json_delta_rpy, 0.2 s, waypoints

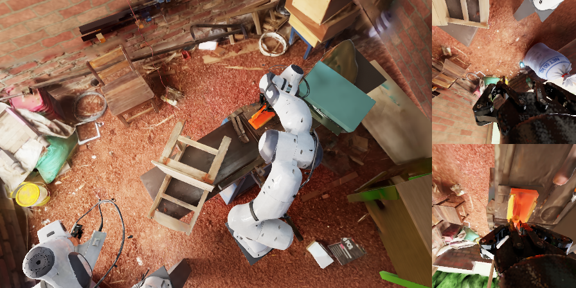R 481 -708 98, 5 33 -94, -99 -11 -9, 16. L 326 321 409, 19 18 -97, -68 73 0, 62. Camera 106 -148 1389, 25 -16 -95, -54 -84 0

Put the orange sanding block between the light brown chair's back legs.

{"right": {"position": {"x": 0.4, "y": 4.5, "z": 14.1}, "grip": 0.00}, "left": {"position": {"x": 0.2, "y": -0.2, "z": -0.2}, "rotation": {"roll": 0.0, "pitch": -0.1, "yaw": -0.1}}}
